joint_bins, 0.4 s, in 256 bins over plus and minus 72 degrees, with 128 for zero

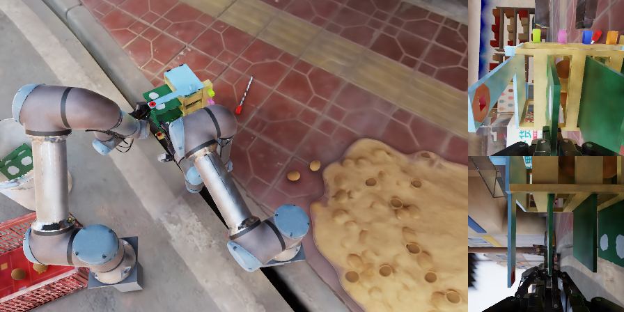R joints 115 -20 107 -266 -89 -90, 565 114 361, 90 44 -1, -1 0 -100, 22. L joints 79 -45 107 -60 -237 91, 691 154 362, 72 -69 -2, -2 0 -100, 7. Camera -335 -2 1546, 51 -13 -85, -14 -99 6

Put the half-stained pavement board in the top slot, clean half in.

128 128 128 128 128 128 64 128 128 128 128 128 128 1
